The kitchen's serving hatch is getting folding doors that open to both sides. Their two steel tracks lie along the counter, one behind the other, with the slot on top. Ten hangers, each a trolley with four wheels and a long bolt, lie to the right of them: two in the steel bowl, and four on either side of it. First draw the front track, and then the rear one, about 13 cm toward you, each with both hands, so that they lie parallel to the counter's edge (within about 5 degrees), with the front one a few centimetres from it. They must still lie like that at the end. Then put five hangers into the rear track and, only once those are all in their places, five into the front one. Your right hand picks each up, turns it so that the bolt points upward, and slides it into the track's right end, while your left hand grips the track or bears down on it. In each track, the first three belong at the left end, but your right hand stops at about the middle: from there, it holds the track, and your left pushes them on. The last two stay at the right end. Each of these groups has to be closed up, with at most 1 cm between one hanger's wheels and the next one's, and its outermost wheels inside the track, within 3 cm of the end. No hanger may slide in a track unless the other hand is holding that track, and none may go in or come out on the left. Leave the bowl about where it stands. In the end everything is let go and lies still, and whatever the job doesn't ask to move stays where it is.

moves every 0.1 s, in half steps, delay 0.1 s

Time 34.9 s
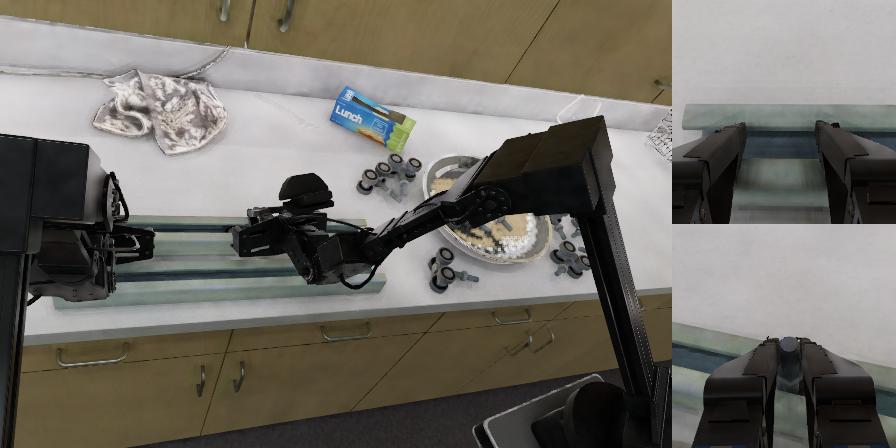C548 R507659387457545578588502547011 L453668375479551583597504522039

R472500499 L506544470486498496500
R480498502502500501523 L506544470486500496500
R482500501502498501523 L504544469487498495500
R485502500501498503519 L506544470487500495500
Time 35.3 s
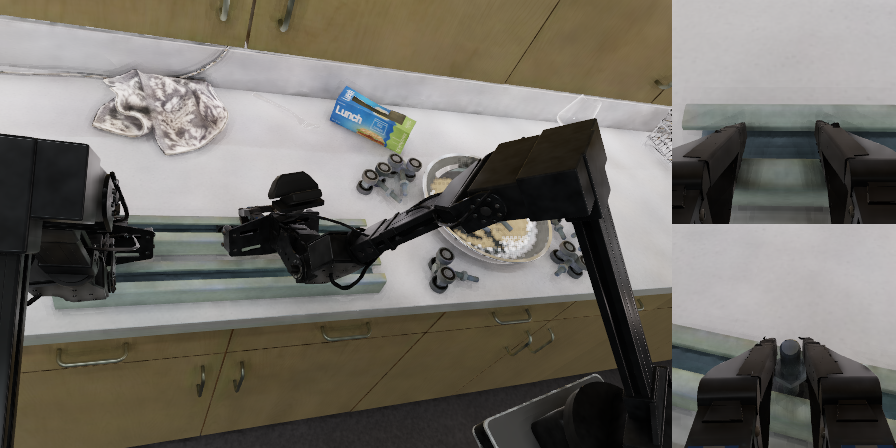C548 R504658387458545579588501547022 L453668375479551583597504522039

R487504499 L506544470486500496500
R487502501 L506544470486500496500
R493506497 L506544470486498496500
R494504498 L506544470486498496500
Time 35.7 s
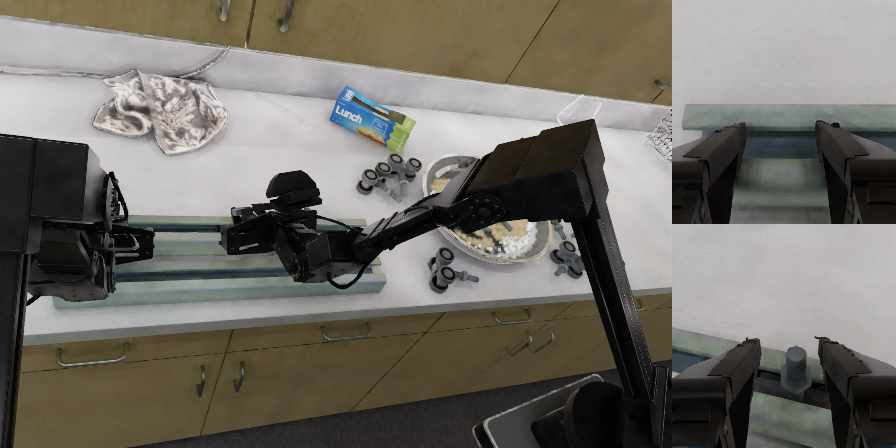C548 R503658388457544579588501547033 L453668375480551583598504522039

R500502496 L506544470486498496500
R500498494 L505546467487500495500
R512494481 L506540470486500496500
R522492468 L506534470486500496500
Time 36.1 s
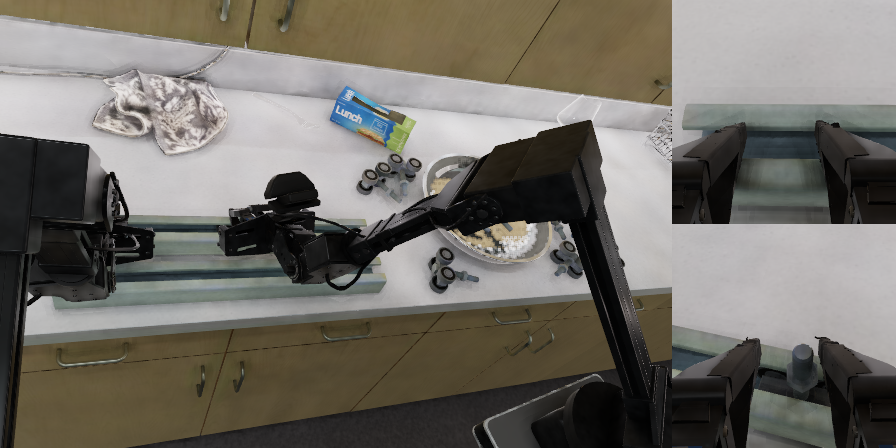C548 R503659387457544579588502547033 L453668375479551583597504522039

R551490476499506497500 L508516471486500496500
R573480492498510499500 L508502471486500496500
R606484521494518498500 L507482468489498495500
R633492545493524497500 L505462474493498497500
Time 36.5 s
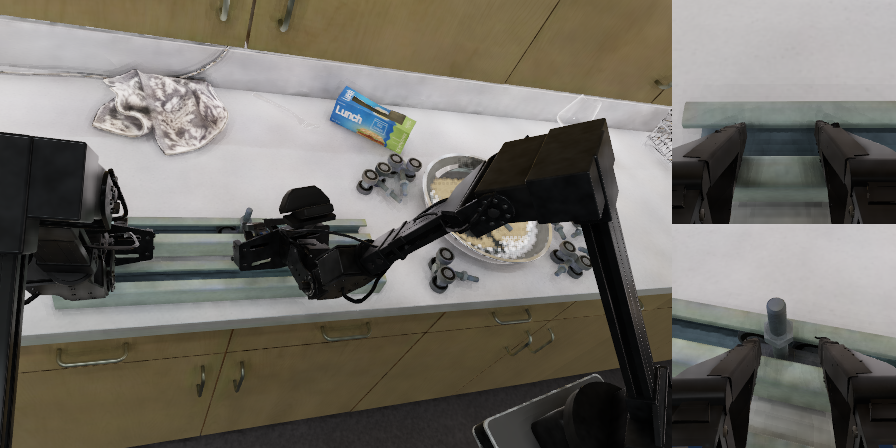C548 R511660382460547579589501545033 L453668373480555581598503522039

R652498562490528493500 L516450472
R654500561490528493500 L525444472
R639504552489524495500 L559456484
R624510541491522496500 L589470494
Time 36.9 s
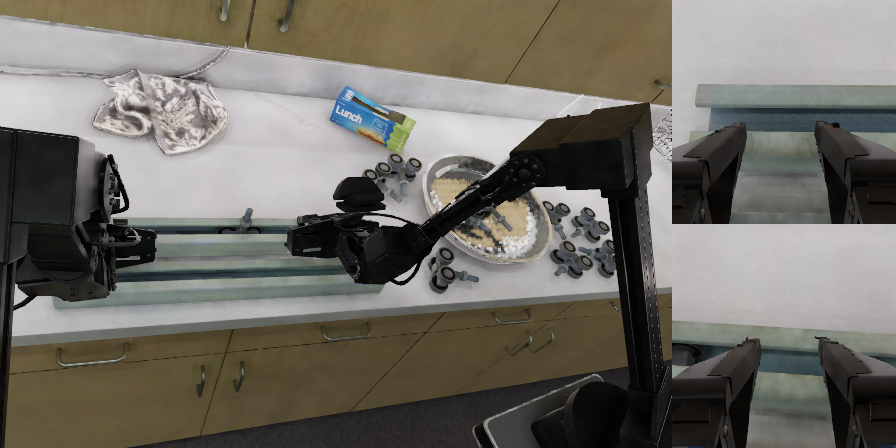C548 R535661392474553581595500531033 L456662368480558579597503523039

R584518527493514497500 L621482512
R551526513496508498500 L637488525
R524540499 L641490536
R516550494 L640496538
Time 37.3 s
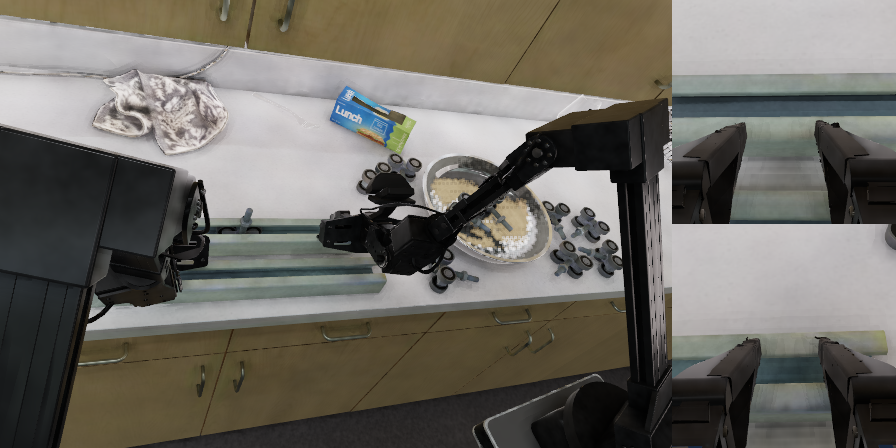C548 R548664397481556581597500523033 L475660369480558579598504522039

R508542497 L635502535
R507534499 L634504533
R509530493 L612502528
R513528490 L588502522
